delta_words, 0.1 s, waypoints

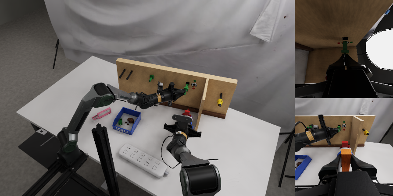R 174 826 671, 28 38 88, 95 -1 -30, 26. L 189 823 881, 95 -2 31, -1 -100 -5, 6. Camera 1018, 0 70 71, 100 0 0

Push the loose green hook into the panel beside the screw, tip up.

R right 0 tipaway 0 close 26 L up 1 tipaway 0 close 6
